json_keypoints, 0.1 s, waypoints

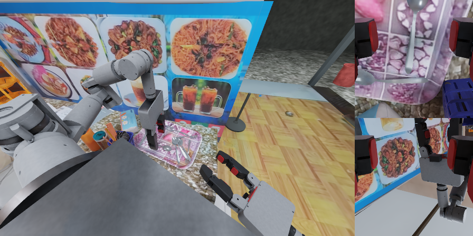R 424 53 154, 26 97 0, -95 25 17, 106. L 421 382 82, 0 0 -100, -95 -32 0, 106. Base. Head 35 43. Camera 123 32 665, 60 42 -68, 58 -82 0
{"right": {"points": [392.8, -62.6, 154.2, 483.5, 37.5, 143.1, 363.6, 69.3, 164.3]}, "left": {"points": [421.4, 381.9, 201.5, 361.6, 361.8, 81.5, 481.1, 401.8, 81.5]}, "base": [0.0, 0.0, 0.000], "head": [0.610, 0.750]}

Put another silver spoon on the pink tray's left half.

{"right": {"points": [392.6, -62.4, 154.0, 483.4, 37.7, 143.2, 363.3, 69.5, 164.3]}, "left": {"points": [420.0, 384.4, 199.1, 373.0, 369.4, 79.2, 465.7, 400.5, 78.9]}, "head": [0.607, 0.749]}
